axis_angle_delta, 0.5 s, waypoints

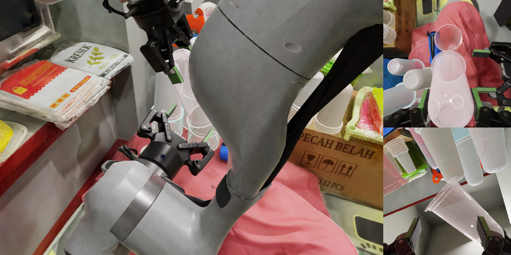R 419 9 236, 90 -43 -1, 40 83 40, 87. L 479 27 321, -9 -46 -88, -92 38 -11, 65. Camera -72 22 668, 73 -2 -68, 0 -100 3

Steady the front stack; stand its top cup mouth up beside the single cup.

right position: 0.0 1.2 3.6; rotation: 0.29 -0.89 0.35 11.1; gripper: 8.8
left position: 0.0 -0.5 1.0; rotation: -0.98 -0.22 0.01 3.2; gripper: 6.5
